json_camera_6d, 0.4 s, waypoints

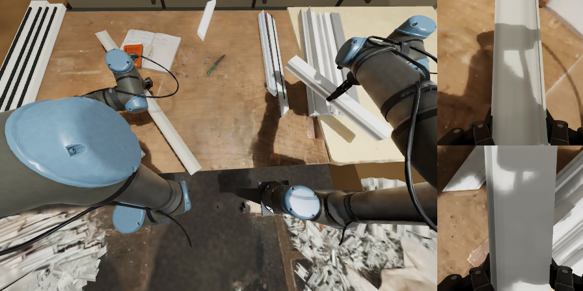R 565 -247 704, -3 29 96, 74 -64 22, 64. L -405 -283 757, -27 -5 96, 80 -57 19, 58. Camera 737, 3 -28 -96
{"right": {"position": [0.565, -0.247, 0.704], "rotation": [-0.671, -0.717, 0.190, 0.741, -0.636, 0.218], "gripper": 0.064}, "left": {"position": [-0.405, -0.283, 0.757], "rotation": [-0.536, -0.821, -0.194, 0.800, -0.568, 0.192], "gripper": 0.058}}

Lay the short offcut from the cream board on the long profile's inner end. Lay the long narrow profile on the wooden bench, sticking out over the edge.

{"right": {"position": [0.441, -0.241, 0.698], "rotation": [-0.817, -0.560, 0.136, 0.575, -0.779, 0.250], "gripper": 0.024}, "left": {"position": [-0.277, -0.186, 0.735], "rotation": [-0.493, -0.849, -0.188, 0.833, -0.524, 0.177], "gripper": 0.018}}
